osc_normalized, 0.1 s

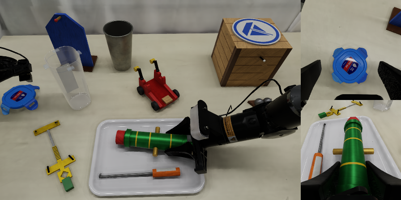R 256 -48 27, 6 82 -56, 100 -9 -3, 42. L 402 382 85, 44 14 -89, 27 -96 -2, 99. Camera 20 10 484, 63 -1 -78, 1 -100 2

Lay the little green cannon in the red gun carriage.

[0.000, 0.000, 0.000, 0.000, 0.000, 0.000, 1.00, 0.000, 0.000, 0.000, 0.000, 0.000, 0.000, -1.00]
